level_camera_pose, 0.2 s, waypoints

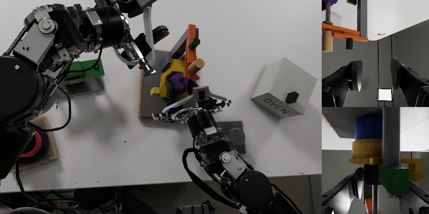R 197 603 175, -19 38 91, -98 0 -21, 39. L 101 444 236, 74 46 49, -54 -1 84, 45. Camera 707, 24 95 18, 97 -25 0
R549651294481538591402500479039 L525611309574546549446499584045

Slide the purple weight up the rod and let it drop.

R549651294481538591402500479022 L525611309574546548446499584045
